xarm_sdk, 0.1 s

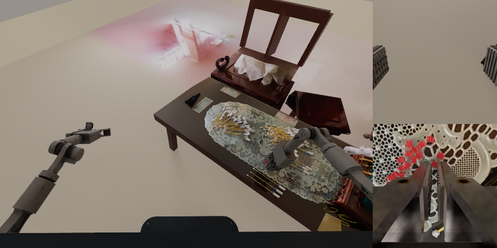R 457 -433 16, 1 5 -100, -100 2 -1, 4. L 600 451 177, 72 2 -69, 1 -100 -2, 81. Base. Camera 64 2 912, 61 1 -79, 0 -100 -1
right.set_servo_cartesian([457.3, -432.8, 16.4, -179.3, 2.7, -91.2])
right.set_gripper_position(47)
left.set_servo_cartesian([600.4, 451.4, 177.3, -178.0, -46.2, -0.8])
left.set_gripper_position(850)
base.move(0.0, 0.0, 0.0)

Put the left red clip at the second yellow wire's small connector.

right.set_servo_cartesian([455.2, -432.1, 17.2, -179.4, 2.7, -91.1])
right.set_gripper_position(26)
left.set_servo_cartesian([600.6, 451.2, 177.3, -178.0, -46.2, -0.8])
